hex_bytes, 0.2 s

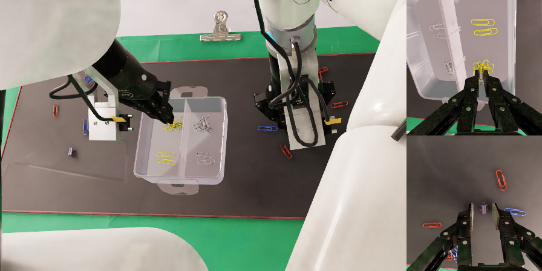R 9 846 418, 0 100 0, -100 0 -10, 27. L -204 820 437, 24 97 -2, -95 24 19, 7. Camera 865, -15 89 43, 99 17 0

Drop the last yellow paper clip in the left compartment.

80080981D800804807C1E7FF8068018057FE7F9CCB
